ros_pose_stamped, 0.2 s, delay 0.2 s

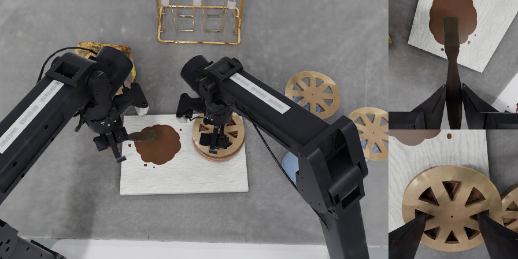R 332 -43 56, -1 -3 -100, 98 -18 0, 64. L 270 184 152, -2 0 -100, -90 -44 1, 20. Camera 3 2 856, 38 2 -93, 2 -100 -1
right_pose: {position: {x: 0.3323, y: -0.0428, z: 0.0557}, orientation: {x: 0.768, y: 0.641, z: -0.014, w: 0.011}}
right_gripper: {position: 0.0644}
left_pose: {position: {x: 0.2704, y: 0.1840, z: 0.1524}, orientation: {x: 0.847, y: -0.531, z: -0.009, w: 0.003}}
left_gripper: {position: 0.0203}

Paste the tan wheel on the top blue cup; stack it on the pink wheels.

right_pose: {position: {x: 0.3263, y: -0.0439, z: 0.0544}, orientation: {x: 0.767, y: 0.641, z: -0.025, w: 0.002}}
right_gripper: {position: 0.0523}
left_pose: {position: {x: 0.2702, y: 0.1841, z: 0.1525}, orientation: {x: 0.847, y: -0.531, z: -0.010, w: 0.003}}
left_gripper: {position: 0.0000}
